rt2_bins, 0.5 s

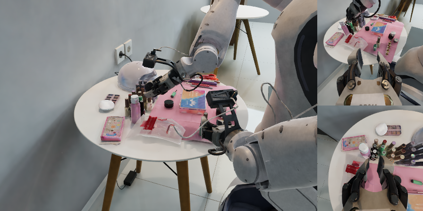R 508 48 105, 78 15 -61, 20 -98 0, 22. L 258 184 124, 55 -79 -26, -82 -57 0, 42. Camera 183 820 554, 30 -81 -51, -94 -35 1

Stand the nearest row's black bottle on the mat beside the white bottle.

0 137 129 112 128 128 128 210 128 128 128 128 128 128 170
